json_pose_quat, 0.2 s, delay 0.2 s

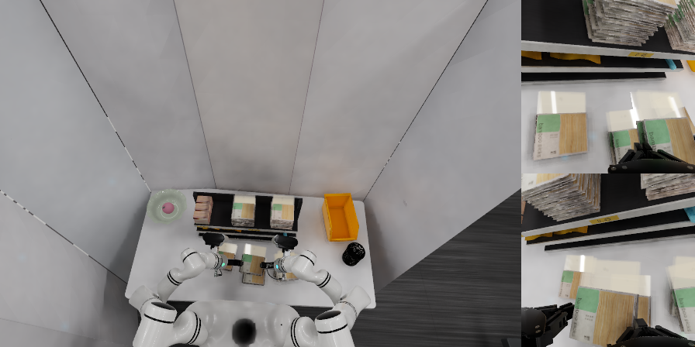R 281 -54 142, 20 39 -90, 5 -92 -39, 0. L 295 60 144, 27 -43 -86, -21 -90 38, 0. Camera -99 -35 1416, 56 2 -83, 5 -100 1
{"right": {"position": [0.281, -0.054, 0.142], "rotation": [0.199, -0.975, -0.003, -0.101], "gripper": 0.000}, "left": {"position": [0.295, 0.060, 0.144], "rotation": [0.210, 0.962, -0.075, 0.155], "gripper": 0.000}}

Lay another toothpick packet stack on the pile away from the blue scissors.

{"right": {"position": [0.341, -0.021, 0.250], "rotation": [0.214, -0.971, -0.034, -0.099]}, "left": {"position": [0.347, 0.073, 0.250], "rotation": [0.215, 0.961, -0.054, 0.166]}}
